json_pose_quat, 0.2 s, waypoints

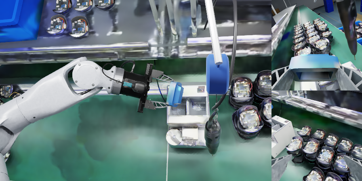R 256 -506 301, 73 39 -56, 48 -88 2, 82. L 388 -125 237, -9 -92 -38, -94 20 -27, 58. Camera 159 -199 966, 30 24 -92, 7 -97 -23
{"right": {"position": [0.256, -0.506, 0.301], "rotation": [0.107, -0.854, -0.224, -0.457], "gripper": 0.082}, "left": {"position": [0.388, -0.125, 0.237], "rotation": [0.352, 0.463, -0.690, 0.431], "gripper": 0.058}}

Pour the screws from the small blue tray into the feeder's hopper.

{"left": {"position": [0.405, -0.103, 0.252], "rotation": [0.298, 0.425, -0.747, 0.415], "gripper": 0.042}}
